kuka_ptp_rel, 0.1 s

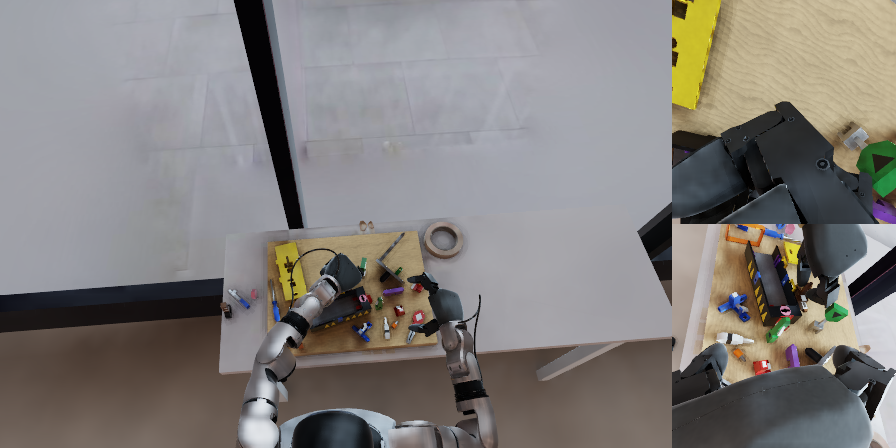R joints -4 -46 2 -5 1 4 4, 316 -185 148, 29 75 -59, 90 -2 43, 95, tips -17 20 126, -20 128 124, -47 34 57. L joints -65 7 -53 56 61 -9 -5, 403 -23 76, 7 6 -100, 52 -86 -2, 11, tips 22 69 118, 26 87 123, 51 33 44. Camera -41 -21 1173, 49 0 -87, -3 -100 -2

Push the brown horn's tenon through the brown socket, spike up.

L: PTP_REL {A1 0.13, A2 -0.15, A3 -0.03, A4 -0.07, A5 0.04, A6 0.60, A7 -0.16}
L: GRIP(24.3)
L: SET_thumb({thumb_x 0.7, thumb_y -2.1, thumb_z 0.7})
